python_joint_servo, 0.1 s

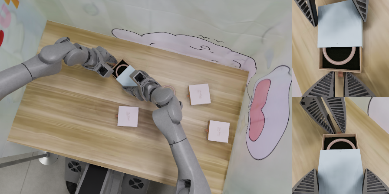R joints -28 -38 -50 -90 23 -53 40, 597 -56 38, 27 50 -82, 87 -50 -2, 94. L joints -16 23 119 -60 -22 -1 -43, 650 51 34, 21 -28 -94, -83 46 -32, 19. Camera 388 -177 1198, 13 4 -99, 25 -97 0
right.servo_j([-0.495, -0.670, -0.878, -1.567, 0.406, -0.919, 0.697])
right.gripper.move(0.094)
left.servo_j([-0.280, 0.400, 2.079, -1.047, -0.378, -0.013, -0.745])
left.gripper.move(0.019)

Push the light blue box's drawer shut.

right.gripper.move(0.091)
left.servo_j([-0.299, 0.392, 2.080, -1.157, -0.391, 0.093, -0.715])
left.gripper.move(0.020)
